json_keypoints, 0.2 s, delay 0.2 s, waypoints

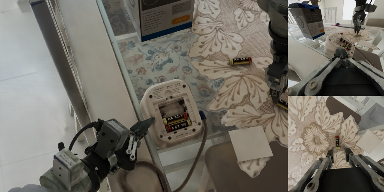R 522 -357 37, -13 -10 -99, -59 81 0, 32. L 534 -83 56, 49 -84 -23, -86 -51 -1, 0. Camera 122 67 815, 52 -17 -84, -31 -95 0
{"right": {"points": [537.8, -344.3, 155.4, 537.0, -377.5, 37.2, 506.4, -335.6, 37.1]}, "left": {"points": [474.2, 17.2, 84.2, 525.0, -88.3, 56.1, 542.2, -78.2, 56.3]}}

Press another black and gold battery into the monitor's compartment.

{"right": {"points": [537.3, -345.7, 142.7, 535.8, -379.2, 24.7, 505.6, -337.1, 24.5]}, "left": {"points": [472.1, 17.8, 73.9, 522.4, -86.9, 42.3, 539.6, -76.8, 42.2]}}
